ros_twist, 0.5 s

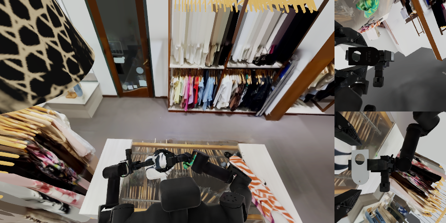R 371 120 216, 13 90 -42, 87 10 49, 101. L 362 117 219, -3 -95 30, -50 27 82, 47. Camera -53 44 1190, 68 -4 -73, -7 -100 -1

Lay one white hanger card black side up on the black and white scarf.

right_twist: {linear: {x: -0.029, y: -0.197, z: 0.034}, angular: {x: 0.70, y: 0.51, z: 0.00}}
right_gripper: {position: 0.102}
left_twist: {linear: {x: 0.023, y: 0.013, z: -0.051}, angular: {x: 0.96, y: 0.21, z: -0.01}}
left_gripper: {position: 0.032}
